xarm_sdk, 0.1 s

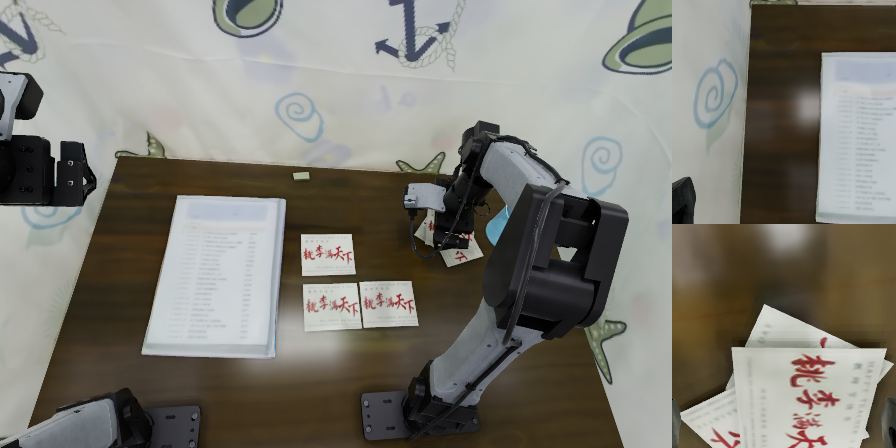R 341 -325 51, 3 -1 -100, 97 -22 4, 98. L 269 276 309, 46 1 -89, 0 -100 -2, 98. Camera -3 -5 706, 47 -14 -87, -7 -99 12
right.set_servo_cartesian([341.0, -325.1, 50.8, 178.0, -0.1, 77.2])
right.set_gripper_position(844)
left.set_servo_cartesian([268.6, 276.4, 309.1, -178.9, -27.5, -0.6])
left.set_gripper_position(850)

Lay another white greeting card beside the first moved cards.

right.set_servo_cartesian([348.3, -343.3, 46.3, 177.4, 0.3, 77.3])
right.set_gripper_position(850)
left.set_servo_cartesian([268.6, 276.4, 309.2, -179.0, -27.6, -0.6])
